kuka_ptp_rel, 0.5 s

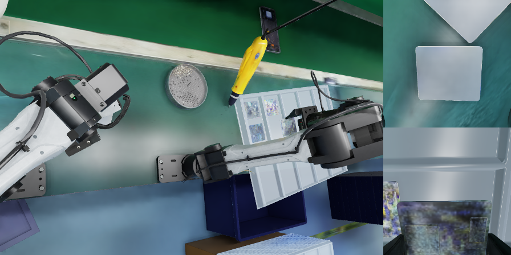R joints -74 110 83 -57 0 8, 108 -597 71, 4 -11 -99, -99 -15 -2, 57. L joints -49 58 35 -55 -1 13, 121 95 67, 16 -15 -98, -88 -47 -7, 88. Camera 4 196 702, 13 -53 -84, -8 -85 53

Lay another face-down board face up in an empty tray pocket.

R: PTP_REL {A1 -0.05, A2 2.17, A3 0.84, A4 -0.48, A5 -0.22, A6 0.01}
R: GRIP(51.8)
L: PTP_REL {A1 -0.12, A2 0.82, A3 -4.14, A4 7.24, A5 0.12, A6 -0.18}
L: GRIP(88.4)
